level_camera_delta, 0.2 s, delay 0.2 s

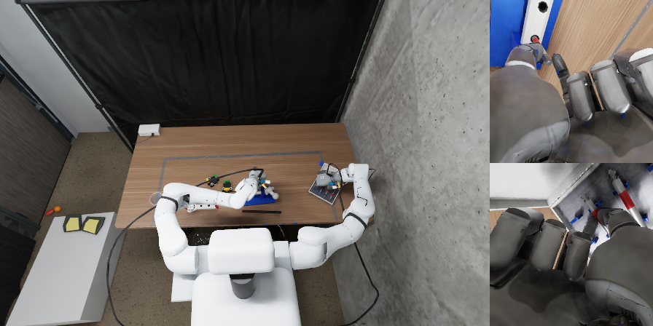R 449 1369 705, 30 93 21, 83 -14 -54, 4, tips -55 -157 227, -54 -168 228, -30 -144 134, -9 -147 131, 10 -154 122. L 56 1263 661, -25 97 5, 20 0 98, 16, tips -58 155 221, -57 179 222, -30 153 127, -9 155 123, 10 161 115. Camera 1392, -1 84 54, 100 1 0

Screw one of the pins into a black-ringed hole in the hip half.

R501474499500500500497t500500500 L503500499500500500502t500500500i500500500
